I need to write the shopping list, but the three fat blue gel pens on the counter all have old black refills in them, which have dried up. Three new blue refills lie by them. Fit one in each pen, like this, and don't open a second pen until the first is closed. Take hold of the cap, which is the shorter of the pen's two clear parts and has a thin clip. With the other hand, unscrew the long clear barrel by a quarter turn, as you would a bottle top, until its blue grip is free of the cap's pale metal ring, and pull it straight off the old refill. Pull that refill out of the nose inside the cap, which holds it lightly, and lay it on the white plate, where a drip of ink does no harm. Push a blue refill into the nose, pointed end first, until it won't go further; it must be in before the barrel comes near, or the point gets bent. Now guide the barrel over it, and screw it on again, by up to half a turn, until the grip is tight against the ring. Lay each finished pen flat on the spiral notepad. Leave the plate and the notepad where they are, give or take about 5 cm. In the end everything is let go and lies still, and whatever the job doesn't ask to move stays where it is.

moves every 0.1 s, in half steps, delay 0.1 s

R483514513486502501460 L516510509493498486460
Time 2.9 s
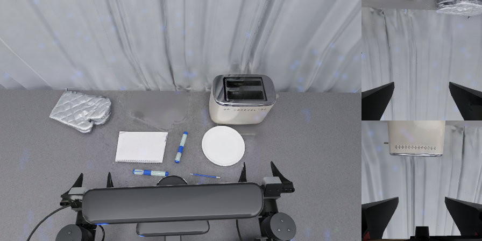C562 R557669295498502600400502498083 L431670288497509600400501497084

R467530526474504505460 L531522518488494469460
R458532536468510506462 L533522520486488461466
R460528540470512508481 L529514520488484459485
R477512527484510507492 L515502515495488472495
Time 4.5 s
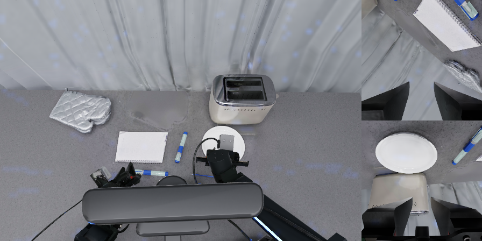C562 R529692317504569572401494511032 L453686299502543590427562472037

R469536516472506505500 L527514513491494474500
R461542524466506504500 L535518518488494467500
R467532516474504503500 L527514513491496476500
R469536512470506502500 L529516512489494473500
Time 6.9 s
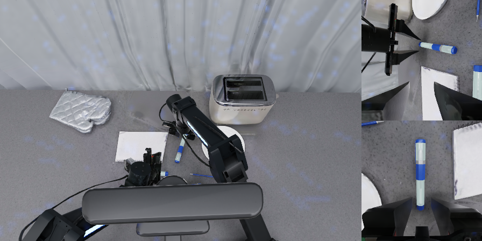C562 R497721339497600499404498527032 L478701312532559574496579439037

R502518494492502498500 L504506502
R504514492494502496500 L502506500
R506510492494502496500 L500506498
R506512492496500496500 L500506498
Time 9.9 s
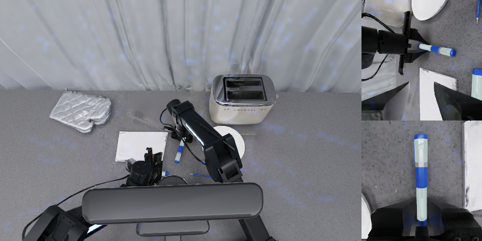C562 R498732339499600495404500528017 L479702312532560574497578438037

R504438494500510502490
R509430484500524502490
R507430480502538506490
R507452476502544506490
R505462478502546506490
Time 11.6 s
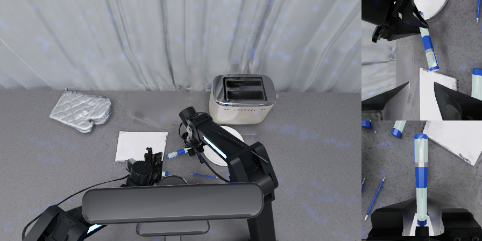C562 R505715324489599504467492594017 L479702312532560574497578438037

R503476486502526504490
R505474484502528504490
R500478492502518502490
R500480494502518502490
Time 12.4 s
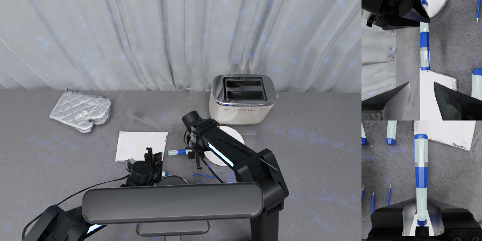C562 R507712320487599508493491599017 L479702312532560574497578438037

R498482498502506500490
R498484498
R498484498
R498484498
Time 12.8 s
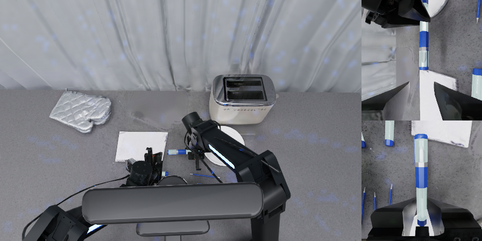C562 R507712319487599509497490599017 L479702312532560574497578438037

R498484498
R500488498
R500494498
hold
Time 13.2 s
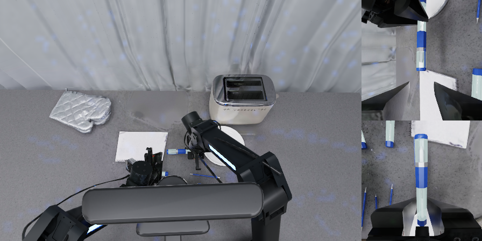C562 R507710319487599510497490599017 L479702312532560574497578438037

hold
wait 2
L525508511
L551516525500502498500
L543514520
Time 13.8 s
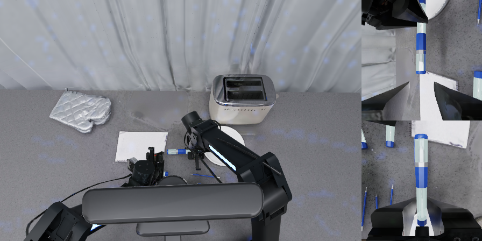C562 R507710319487599510497490599017 L483703314532560573496578438037

L533520528
L532530538
L523522527
L507506510
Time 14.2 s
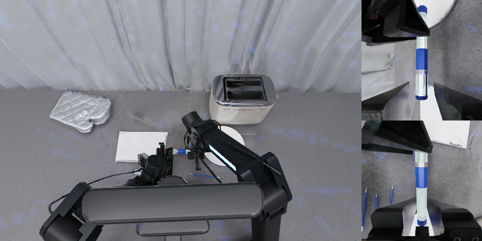C562 R507710319487599510497490599017 L489708319533560573496578438037

L500500502500498498464
L500502500498500500464
L500502500498500500478
L498502498498500500483
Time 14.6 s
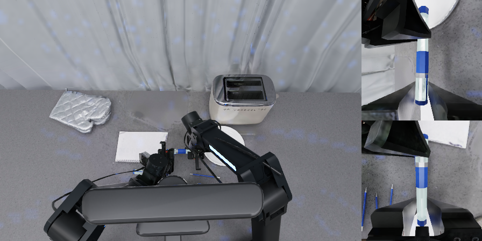C562 R507710319488599510497490599017 L489707320533559573497578438018

L498502498498500500483
L498502498498500500483
R500500500516500501490 L498502498484498499490
R500500502532502502490 L498504498468498498490
R500498504542502502490 L496502498458496500490
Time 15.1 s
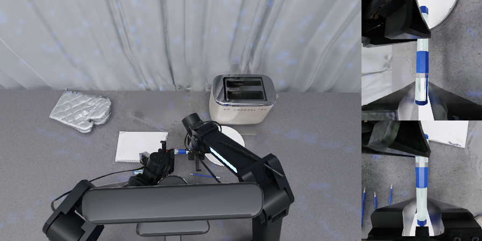C562 R508710319488597519498480598017 L490708320534566567497572431018

R496498504542502504490 L494502498456494500490
R496498504542502504490 L492504498456494500490
R494498504542502504490 L492504498456494500490
R496498504542502502490 L494504500456494500490
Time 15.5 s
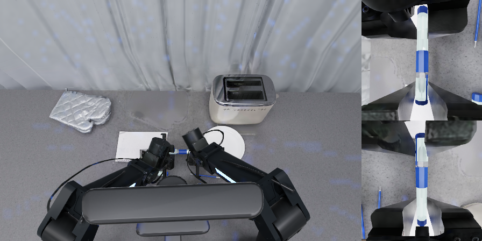C562 R508710319487590542501458591017 L490708319534580550498553415018

R496498504544502502490 L492504498456494500490
R496496504544502504490 L494502500458494500490
R498496504544500504490 L494502500458496500490
R498494506544500502490 L496502500458496500490
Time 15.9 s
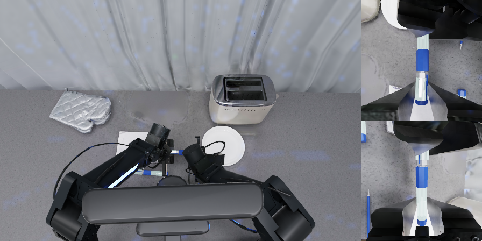C562 R509710319488573567504432574017 L490708319534591522500524403018

R496494506544500500490 L494502500458494500490
R510498505528500499490 L492504500474494503490
R528498503514498501490 L494502500490496501490
R554502505 L496500502
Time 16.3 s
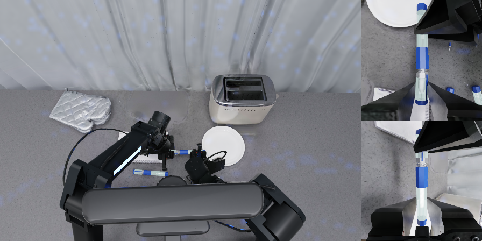C562 R511710320488559580504420560017 L490708319534594507502507400018

R568502506 L498502504
R570500506
R570500506
R570500506
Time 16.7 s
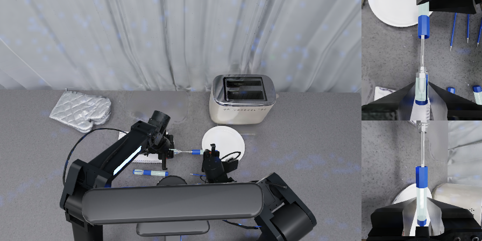C562 R523711320489559580505420560017 L490708319534594507502507400018

R572500506
R544496504504496498490
R519518487498496498490
R508542468492498500490
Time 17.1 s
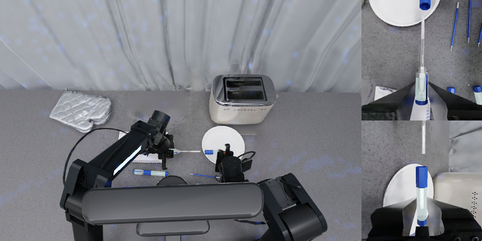C562 R534713320488560579505421561017 L489708320533594507502507400018

R510540470492502502490
R497520484484506503490
R484510491474510505490
R483514485462512502490
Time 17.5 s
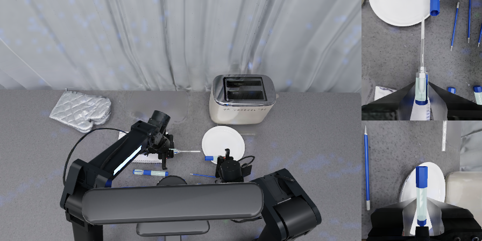C562 R534718316489567574506426568017 L489708320533594507502507400018

R489520479456514502490
R489518479456516502490
R487518479456514502490
R485518479456514502490
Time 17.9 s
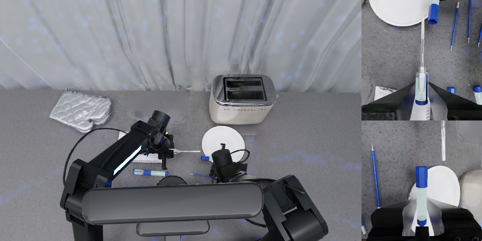C562 R530720314493584553514448584017 L489708320533594507502507400018

R485520477456514502490
R485522475454514502490
R485520475454512504490
R485522475456512504490
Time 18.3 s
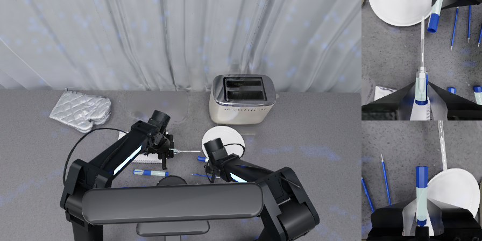C562 R527722313495594533521469593017 L489708320533594507502507400018

R487526475456514502490
R493530480464512500490
R497532484476508501490
R501528486484506501490
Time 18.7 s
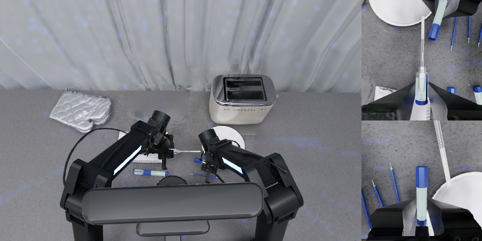C562 R524725311495599512527490596017 L489708320533594507502507400018

R500524492490504501490
R500520494490504499490
R498520494490504499490
R498520492490504499490
